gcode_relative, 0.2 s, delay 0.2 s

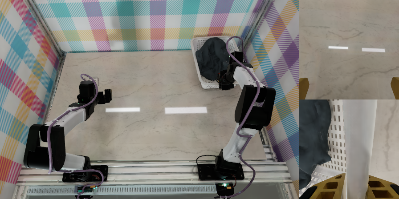R 436 -370 84, 36 3 -93, -93 -8 -36, 12. L 380 272 107, 76 -1 -65, 3 -100 6, 93. Camera -172 -2 965, 51 1 -86, -1 -100 -2

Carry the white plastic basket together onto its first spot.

T1 G91 G1 X-6.6 Y4.7 Z0.0 A0.2 B0.0 C8.1 S0.0
T2 G91 G1 X-6.8 Y-24.4 Z13.6 A-2.0 B4.8 C-1.4 S72.1
